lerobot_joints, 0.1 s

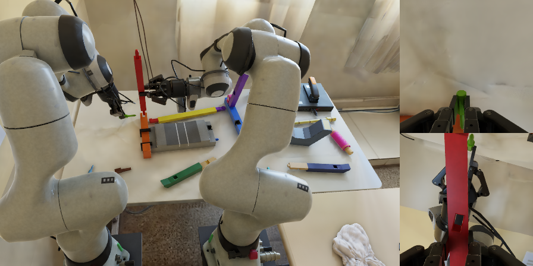R joints -18 42 20 -108 77 96 19, 569 67 191, -7 100 0, -97 -7 -25, 26. L joints 12 28 -13 -119 -20 146 -74, 583 164 51, 2 -28 -96, 100 5 1, 13. Camera -317 -1 922, 66 -13 -74, -12 -99 7
{"right_j1.pos": -18.4, "right_j2.pos": 42.0, "right_j3.pos": 19.6, "right_j4.pos": -108.4, "right_j5.pos": 77.3, "right_j6.pos": 96.2, "right_j7.pos": 18.5, "right_grip.pos": 30, "left_j1.pos": 12.2, "left_j2.pos": 27.8, "left_j3.pos": -12.7, "left_j4.pos": -119.4, "left_j5.pos": -20.0, "left_j6.pos": 145.9, "left_j7.pos": -74.4, "left_grip.pos": 15}

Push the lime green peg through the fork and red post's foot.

{"right_j1.pos": -18.4, "right_j2.pos": 42.0, "right_j3.pos": 19.6, "right_j4.pos": -108.4, "right_j5.pos": 77.3, "right_j6.pos": 96.2, "right_j7.pos": 18.5, "right_grip.pos": 0, "left_j1.pos": 9.8, "left_j2.pos": 31.8, "left_j3.pos": -11.3, "left_j4.pos": -116.5, "left_j5.pos": -18.2, "left_j6.pos": 147.1, "left_j7.pos": -77.9, "left_grip.pos": 0}
